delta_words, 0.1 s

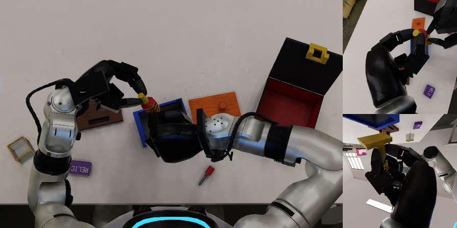R -25 769 262, -36 51 78, -78 30 -55, 11, tips 6 76 128, 5 95 124, -40 44 61. L -67 711 291, 89 29 -35, -33 -12 -94, 9, tips -1 -79 128, 0 -92 130, -41 -42 56. Camera 874, -1 94 34, 100 1 0

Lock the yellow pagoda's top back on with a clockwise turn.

R near 1 tipaway 0 close 11t500500500i500501500 L right 1 down 9 near 1 tipaway 1 ccw 1 tipleft 1 close 9i500500500
